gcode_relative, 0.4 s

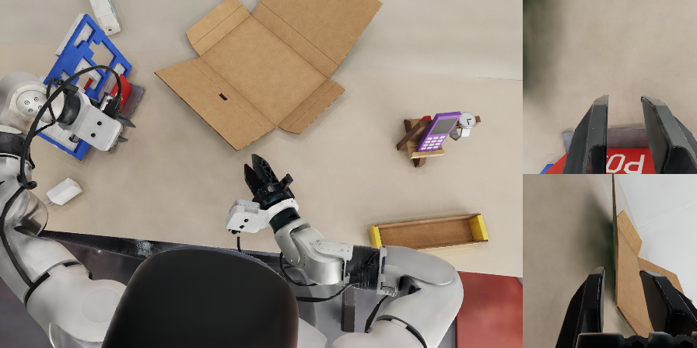R 281 34 65, 77 61 -19, 43 -28 86, 27. L 298 267 72, 15 -46 -87, -87 36 -34, 24. Camera 83 -21 684, 29 6 -96, 19 -98 0

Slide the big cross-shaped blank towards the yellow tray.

T1 G91 G1 X28.9 Y26.6 Z-8.1 A-0.3 B-0.5 C-0.5 S28.2
T2 G91 G1 X0.0 Y0.0 Z0.0 A0.0 B0.0 C0.0 S23.5
